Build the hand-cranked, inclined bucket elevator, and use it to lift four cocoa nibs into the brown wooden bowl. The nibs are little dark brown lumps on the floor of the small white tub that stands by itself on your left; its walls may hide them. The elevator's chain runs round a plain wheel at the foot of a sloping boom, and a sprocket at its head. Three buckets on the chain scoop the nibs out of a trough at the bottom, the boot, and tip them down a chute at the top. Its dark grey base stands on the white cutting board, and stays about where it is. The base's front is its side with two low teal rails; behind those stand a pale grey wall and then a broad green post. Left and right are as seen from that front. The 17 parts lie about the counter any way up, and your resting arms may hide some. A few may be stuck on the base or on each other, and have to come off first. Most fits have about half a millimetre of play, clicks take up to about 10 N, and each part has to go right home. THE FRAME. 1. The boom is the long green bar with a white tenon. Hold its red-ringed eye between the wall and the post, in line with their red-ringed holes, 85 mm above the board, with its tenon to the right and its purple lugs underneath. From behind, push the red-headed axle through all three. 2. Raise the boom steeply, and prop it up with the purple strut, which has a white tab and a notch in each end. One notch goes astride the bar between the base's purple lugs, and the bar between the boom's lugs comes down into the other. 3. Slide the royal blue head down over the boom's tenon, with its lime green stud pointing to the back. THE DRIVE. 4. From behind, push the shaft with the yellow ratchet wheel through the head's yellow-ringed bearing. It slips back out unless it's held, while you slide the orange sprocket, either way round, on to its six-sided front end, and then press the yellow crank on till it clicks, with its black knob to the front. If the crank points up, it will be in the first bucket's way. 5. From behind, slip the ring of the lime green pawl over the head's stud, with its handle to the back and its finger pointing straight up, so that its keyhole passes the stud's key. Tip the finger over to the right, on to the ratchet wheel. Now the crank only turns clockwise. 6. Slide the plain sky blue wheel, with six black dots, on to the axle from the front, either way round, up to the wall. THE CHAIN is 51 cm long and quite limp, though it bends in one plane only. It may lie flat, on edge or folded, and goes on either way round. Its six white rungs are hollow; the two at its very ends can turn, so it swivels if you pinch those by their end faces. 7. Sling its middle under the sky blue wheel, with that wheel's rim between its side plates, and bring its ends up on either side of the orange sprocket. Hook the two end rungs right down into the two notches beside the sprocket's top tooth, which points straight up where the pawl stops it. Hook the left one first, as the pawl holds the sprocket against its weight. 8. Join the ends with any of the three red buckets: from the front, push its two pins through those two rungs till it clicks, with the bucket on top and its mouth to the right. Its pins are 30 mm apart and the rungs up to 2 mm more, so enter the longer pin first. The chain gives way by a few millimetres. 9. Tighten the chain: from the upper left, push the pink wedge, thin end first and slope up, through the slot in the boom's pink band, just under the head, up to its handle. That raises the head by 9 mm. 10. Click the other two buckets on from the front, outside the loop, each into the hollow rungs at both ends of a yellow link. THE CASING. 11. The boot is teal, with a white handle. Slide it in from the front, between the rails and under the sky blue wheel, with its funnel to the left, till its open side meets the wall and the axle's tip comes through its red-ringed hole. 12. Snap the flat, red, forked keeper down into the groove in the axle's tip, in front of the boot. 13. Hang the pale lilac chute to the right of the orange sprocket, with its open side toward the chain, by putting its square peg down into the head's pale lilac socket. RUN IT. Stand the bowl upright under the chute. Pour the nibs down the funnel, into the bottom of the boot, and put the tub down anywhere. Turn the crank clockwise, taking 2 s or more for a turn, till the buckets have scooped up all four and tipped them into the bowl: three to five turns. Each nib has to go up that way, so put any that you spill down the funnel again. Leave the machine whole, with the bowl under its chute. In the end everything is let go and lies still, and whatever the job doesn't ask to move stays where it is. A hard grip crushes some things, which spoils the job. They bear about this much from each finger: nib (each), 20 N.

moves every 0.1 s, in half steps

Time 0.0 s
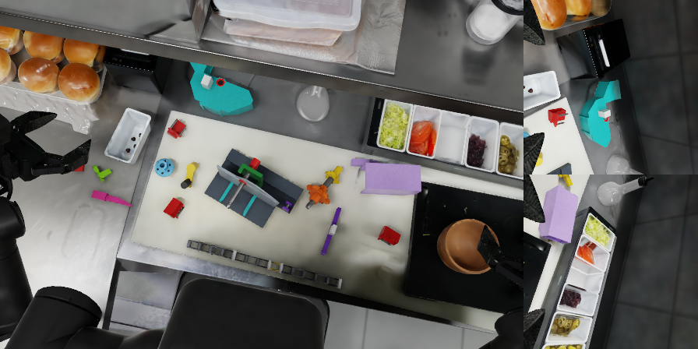C576 R622713284489557581599499514095e566708189 L407716332548558566581499441095e400703215

R500500500500500500460 L500500500500500500460
R500500500500500500460 L500500500500500500460
R500500500500500500460 L500500500500500500460
R500500500500500500460 L500500500500500500460
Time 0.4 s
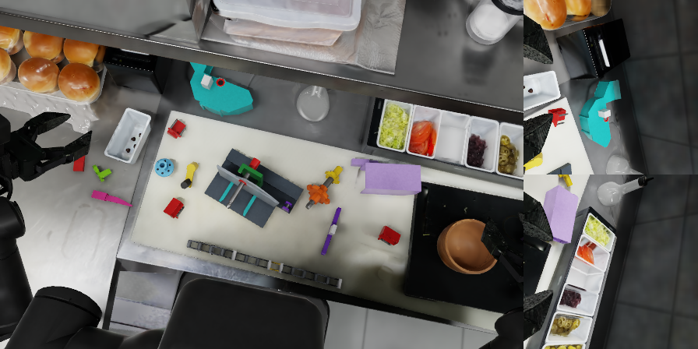C576 R622713284489557581599499514055e566708189 L407716332548558566581499441055e400703215

R500500500500500500469 L500500500500500500475
R500500500500500500479 L500500500500500500485
R500500500500500500489 L500500500500500500494
hold
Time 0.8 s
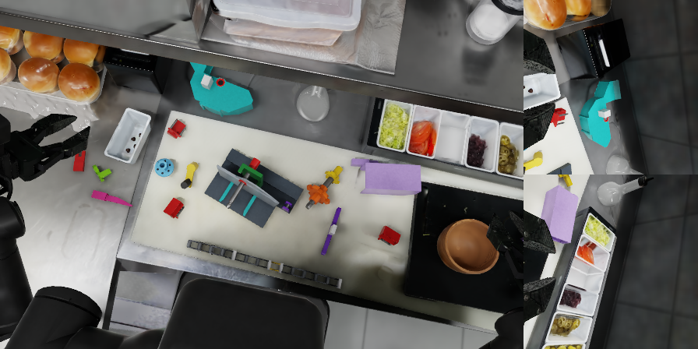C576 R622713284489557581599499514030e566708189 L407716332548558566581499441037e400703215

hold
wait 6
L512496499499502496500e498498500
L542484497499508488500e492496500
L576470491502514479500e485492499
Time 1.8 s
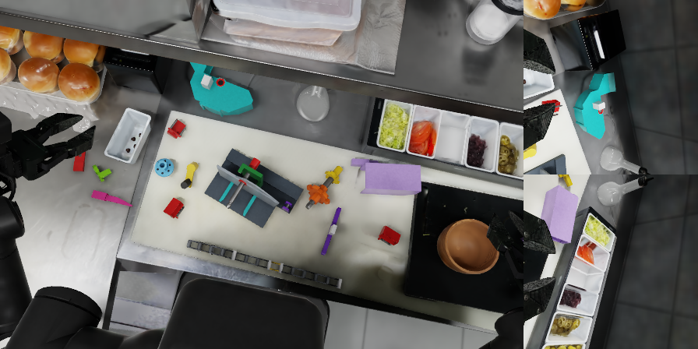C576 R622713284489557581599499514030e566708189 L413714331554554564579494438036e399702215

L596462481498520474500e483490498
L598464472494522475500e482488500
L586468471495518479500e484490500
L556480477495512487500e489492496
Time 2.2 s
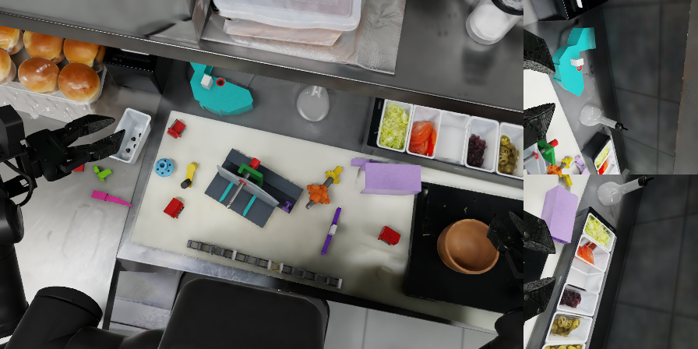C576 R622713284489557581599499514030e566708189 L431707326571545554567479429036e396700215

L522494489497506497500e494496499
L505500497
hold
hold
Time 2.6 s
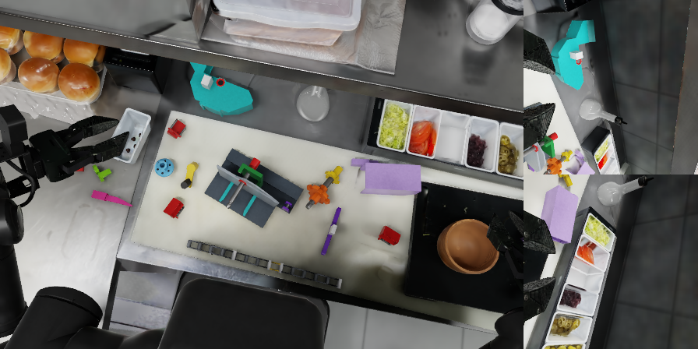C576 R622713284489557581599499514030e566708189 L432706326572545553566478428036e395700216

hold
L507500503500500498500e502502502
L523502511499502494500e503504512
L548506522497504486500e503506524
L570512531494506481500e502506538
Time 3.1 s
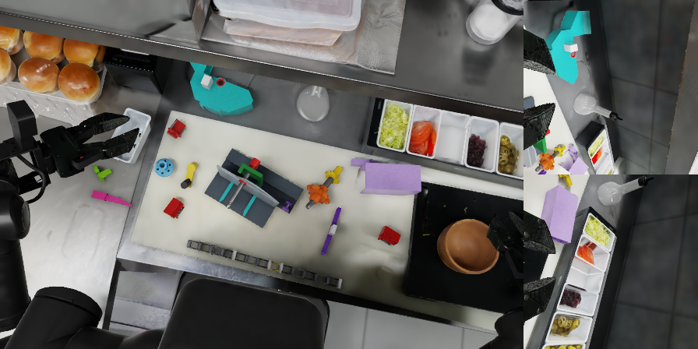C576 R622713284489557581599499514030e566708189 L439707329576541551563473428036e396701219

L590516535489508480500e503506551
L608518535485510479500e504506563
L621522530481512480500e503504569
L628530523478512482500e504500573
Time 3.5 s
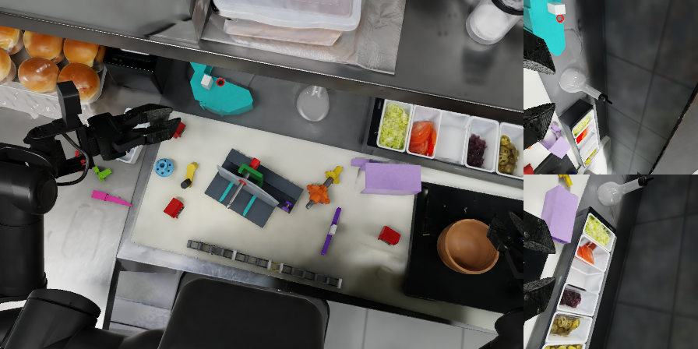C576 R622713284489557581599499514030e566708189 L461711335584534542554456428036e396701231

L630538514472512486500e505496577
L625548501468512493500e505490579
L614558489465512500500e505486579
L600566478464512506500e505482577
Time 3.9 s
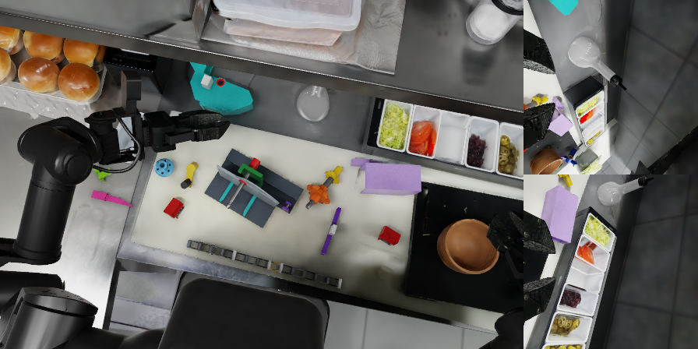C576 R622713284489557581599499514030e566708189 L486722334588538527546437437036e397699245

L580574472464510512500e504478573
L558578467465510516500e503476567
L535580464468508521500e503474561
L515578466471506525500e501474553
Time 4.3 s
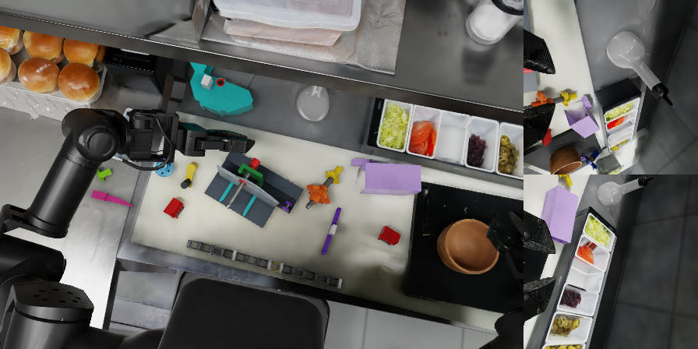C576 R622713284489557581599499514030e566708189 L497737327584553511551429451036e398695257

L501570469473504524500e500474545
L488560474479502523500e498476537
L481550480484502520500e498480527
L482538485487500515500e498484521
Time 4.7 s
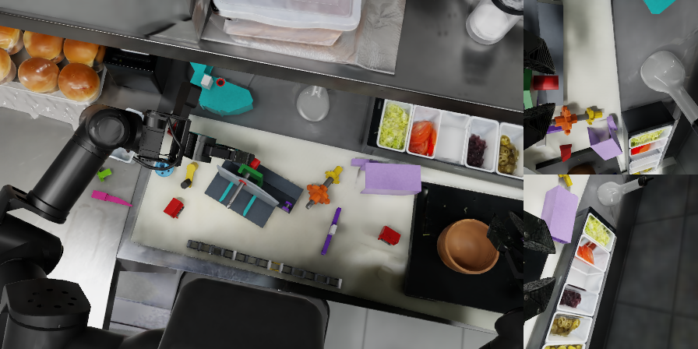C576 R622713284489557581599499514030e566708189 L495749322575566501561431461036e398691264

L488522492492500510500e499490513
L493508497e499496506
hold
hold
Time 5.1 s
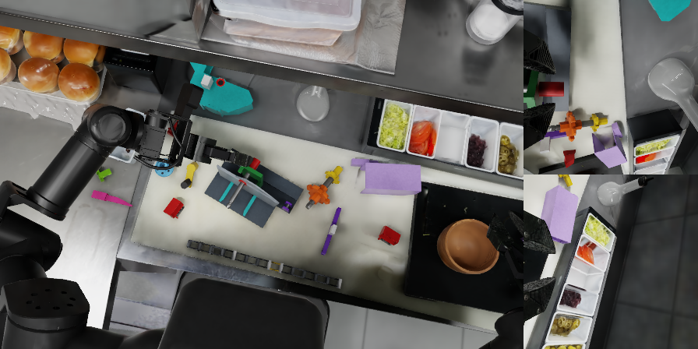C576 R622713284489557581599499514030e566708189 L494750321573568499563432462036e398690266

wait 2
R524518489495512503500e500500500
R582562453483540508500e500500502
R639610397469572515500e501500504
R657640338459594519500e499502506
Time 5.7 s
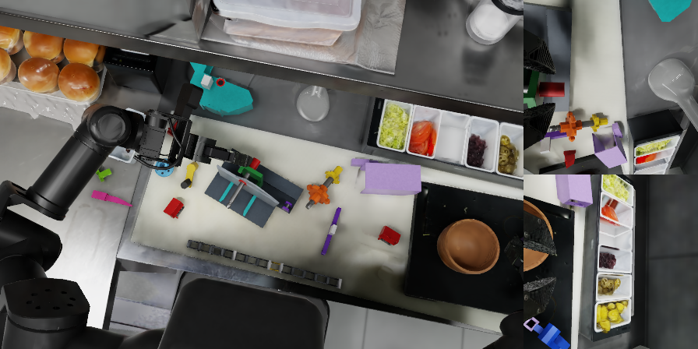C576 R642729269513570570597505477030e566708190 L494750321573568499563432462036e398690266

R635638304454596516500e499502506
R589612310460582513500e499502506
R543568372475554510500e499500504
R513528446491522504500e498500502
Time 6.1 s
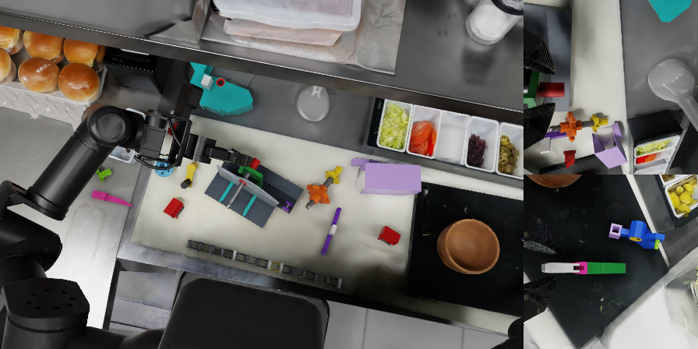C576 R658748237535585540574501433030e566708190 L494750321573568499563432462036e398690266

R502506489
hold
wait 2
R505510503
R508522508
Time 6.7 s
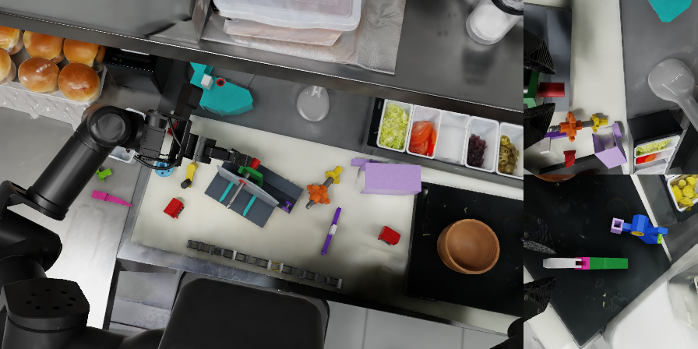C576 R659750237535585538574500432030e566708191 L494750321573568499563432462036e398690266

R505528513498502500500
R505528513
R505524513
R505524513
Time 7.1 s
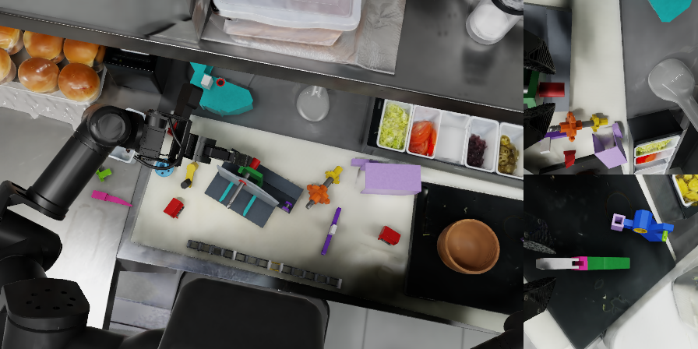C576 R661755239536586537573499432030e565709195 L494750321573568499563432462036e398690266

R507524511
R507524513
R507522511
R504516509
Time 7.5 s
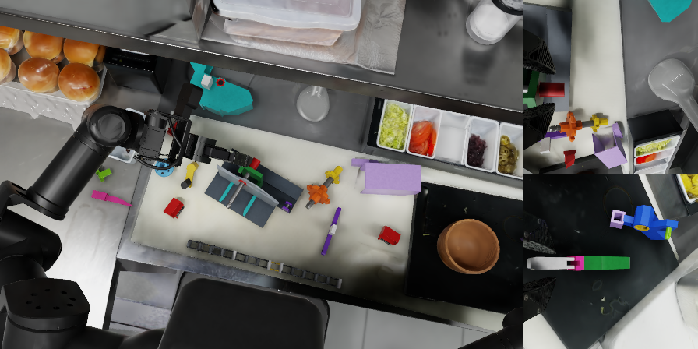C576 R662759241536586537573499432030e565709198 L494750321573568499563432462036e398690266

R501510506
R501508506e506498489
R501506504500500500475e505498487
R501502496498500500475
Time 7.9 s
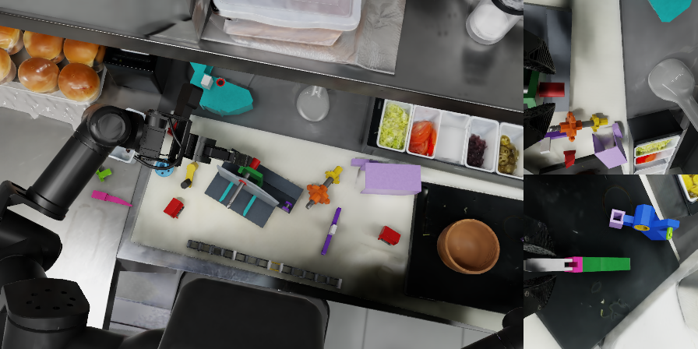C576 R662760241536586537573499432019e566709197 L494750321573568499563432462036e398690266

R500498498500500500482
R500498500500500500491
R500500502500498500491
R498500500500498500491
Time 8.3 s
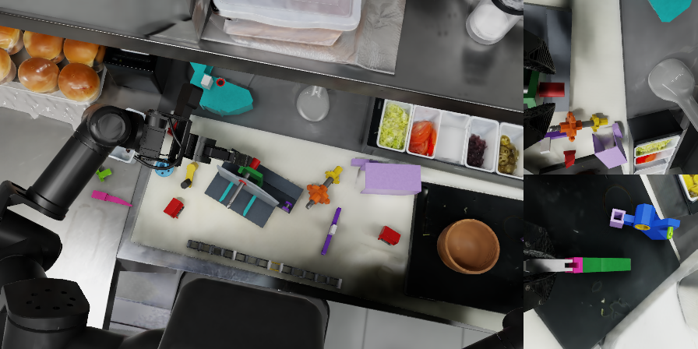C576 R662760241536586537573499432015e566709197 L494750321573568499563432462036e398690266

R500488500
R500476502
R502468502
R502466500
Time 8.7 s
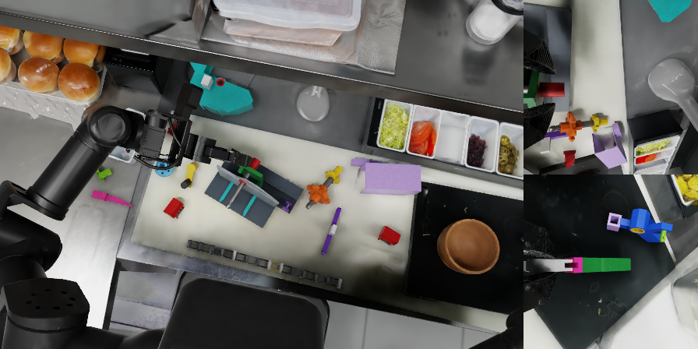C576 R662756242535586538573500432015e567708195 L494750321573568499563432462036e398690266

R502468500
R504470499
R504482499
R504492499
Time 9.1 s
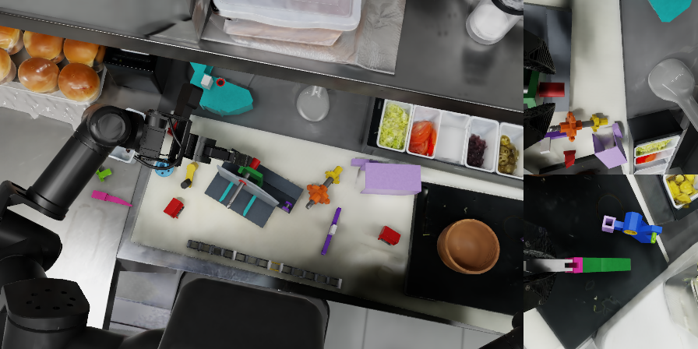C576 R662752241536586538573499432015e570707193 L494750321573568499563432462036e398690266

hold
hold
R498478509502492498490e507496486
R482430539505470493490e526484451
R441386577506440489490e548464412
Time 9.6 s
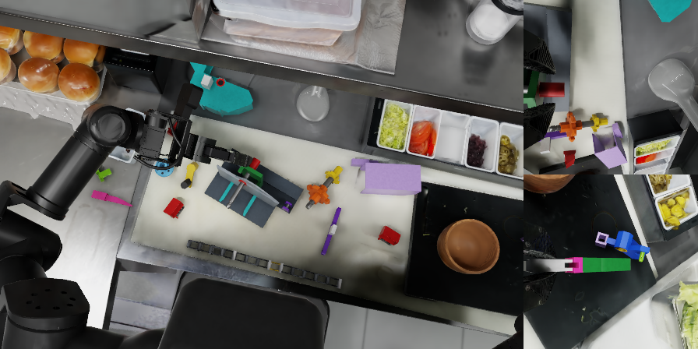C576 R658742248531583546583500444015e573704188 L494750321573568499563432462036e398690266

R373380592500414492490e564442390
R305416574490404502490e564428392
R287460535482412510490e557428414
R341490504484440510490e537448447
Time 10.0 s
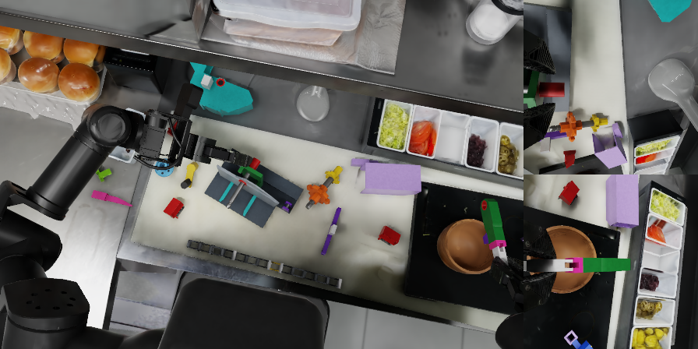C576 R622727262497586551600503501015e584693171 L494750321573568499563432462036e398690266

R433500492491476504490e517476476
R486502493
hold
hold
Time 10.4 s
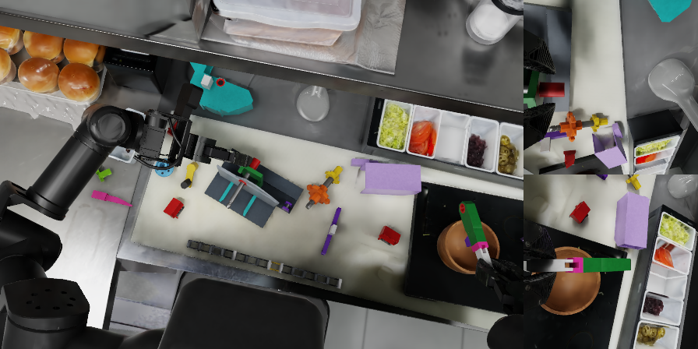C576 R617727261493587549600504507015e586691168 L494750321573568499563432462036e398690266

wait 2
R492506508500496500490e500502502
R471520525500484500490e500506508
R439536548500470502490e498512519
R405552568500458502490e498516527
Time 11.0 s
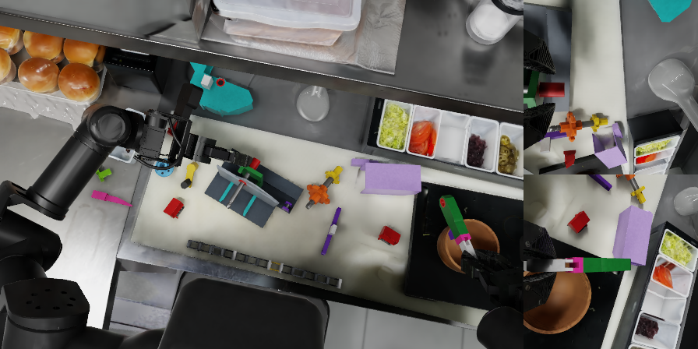C576 R609733267486587547598504521015e585692170 L494750321573568499563432462036e398690266

R371560582505448503490e497520533
R341558586509442504490e496520536
R321554581512440508490e494520538
R306546568514438509490e495520540
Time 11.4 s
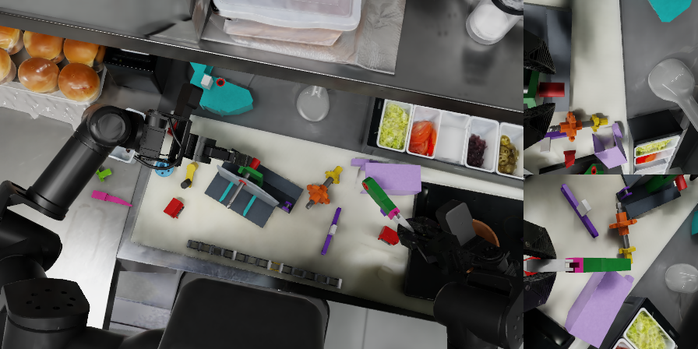C576 R576744283465583543581504559015e585696177 L494750321573568499563432462036e398690266

R305536552517442511490e494518536
R313524535517448513490e495514534
R336514520515456511490e496512530
R377506509512468510490e497508523
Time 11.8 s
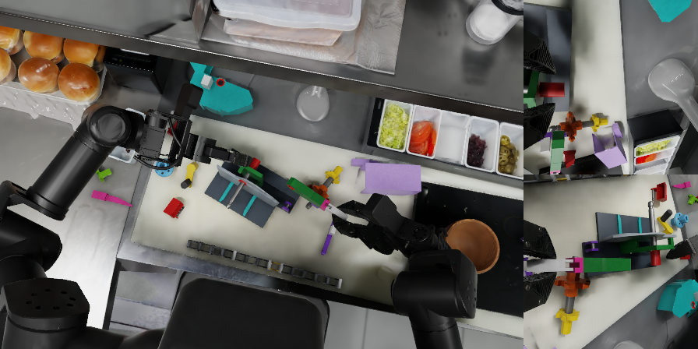C576 R542749289445575536556501583015e583699183 L494750321573568499563432462036e398690266

R423500503508482507490e499504513
R471500500502494502490e499502506
R493498504
R499498504
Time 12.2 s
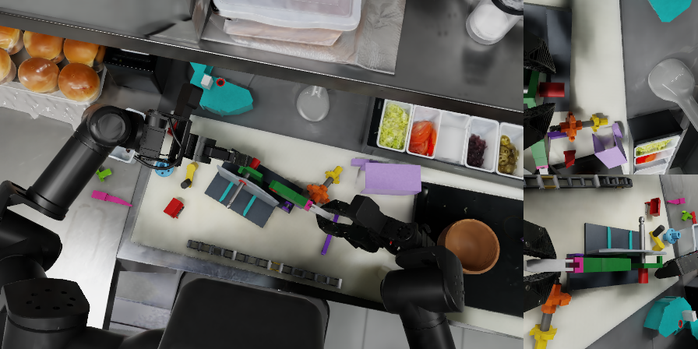C576 R535749289442574535552501586015e583699184 L494750321573568499563432462036e398690266

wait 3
R498502500
R498506498
R495508497
R495510495
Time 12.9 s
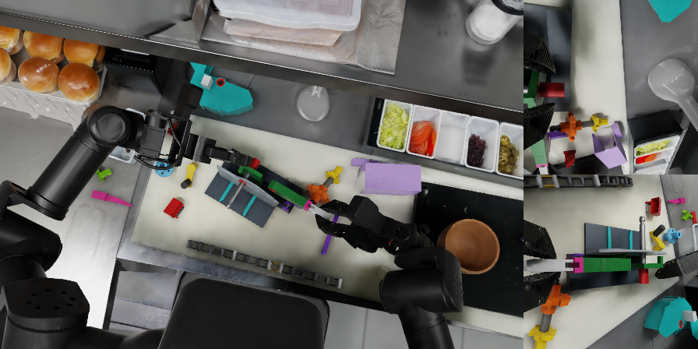C576 R535750289442574535552500586015e583699184 L494750321573568499563432462036e398690266

R495508495
R495510495
R495510497
R495510495
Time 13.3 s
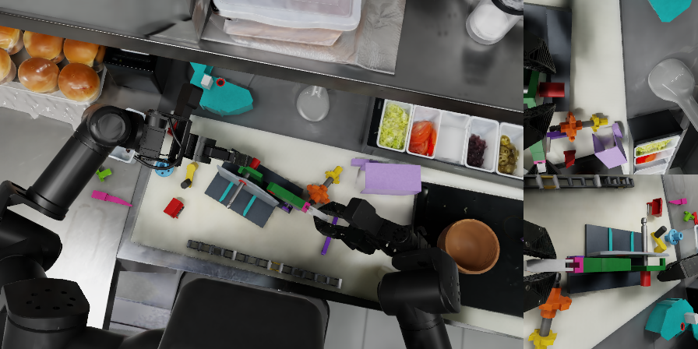C576 R534752288442574535552500586015e582699183 L494750321573568499563432462036e398690266

R495508497
R495508495
R495506497
R498504498
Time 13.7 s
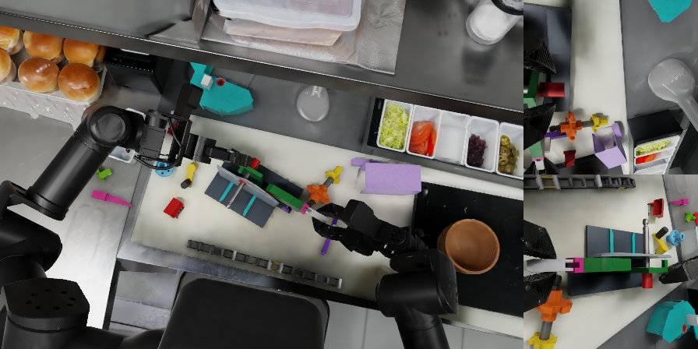C576 R533753288442574535552500586015e582699183 L494750321573568499563432462036e398690266

hold
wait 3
L508508500
L516514500
L520514500
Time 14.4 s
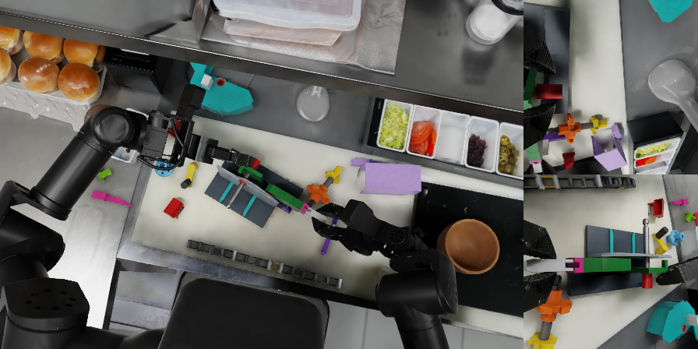C576 R533753288442574535552500586015e582700183 L495752321573568499563432462036e399690266

L518510500502500498500
L515508501
L514508497
L513508495
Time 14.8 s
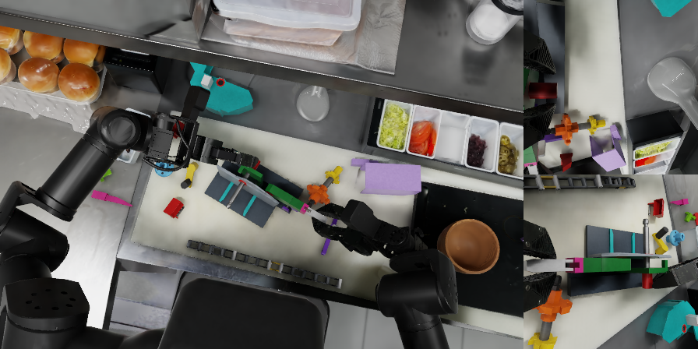C576 R533753288442574535552500586015e582700183 L497754322573568500563432462036e400691266

L510508498
L508504498
L508504498
L508504500
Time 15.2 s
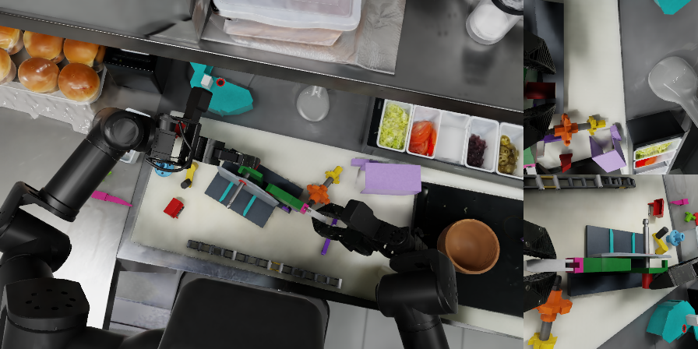C576 R533753288442574535552500586015e582700183 L498755322573568500563432462036e401692266

L506504501500500498472
L504500499500500498472
L504500499500500500479
L502502498500500502489
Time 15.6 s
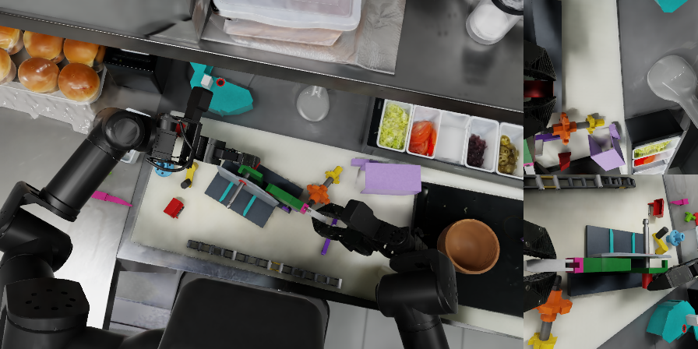C576 R533753288442574535552500586015e582700183 L499755322574567500562432462020e402692266

L502502498500500500489
L502502498500500500489
hold
hold
